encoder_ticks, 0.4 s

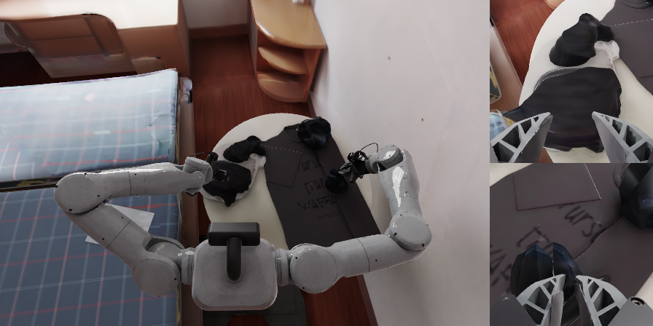R joints -166 11 149 -70 44 5 67, 429 -450 127, 25 44 -86, 87 -49 1, 13. L joints 136 43 -136 -131 -148 19 46, 391 94 199, 46 -19 -87, -37 -93 0, 43. Camera -84 -33 1200, 46 1 -89, 1 -100 -1
160,2172,3745,1255,2552,2108,2805,13,3599,2535,496,560,361,2263,2574,43

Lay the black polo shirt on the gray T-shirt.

208,2197,3627,1265,2601,2074,2763,0,3599,2535,496,560,361,2263,2574,44
